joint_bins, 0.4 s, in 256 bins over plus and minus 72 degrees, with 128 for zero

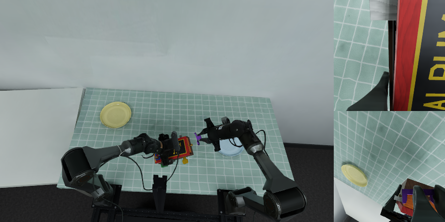R joints 17 71 -54 30 59 64, 235 -129 215, 18 50 -85, -85 -36 -39, 16. L joints -53 84 -47 -13 28 34, 188 5 127, 20 -46 -86, -97 -20 -12, 87. Camera -141 30 1025, 53 1 -85, 6 -100 3

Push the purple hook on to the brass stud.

132 129 130 128 124 129 3 128 128 128 128 128 128 189
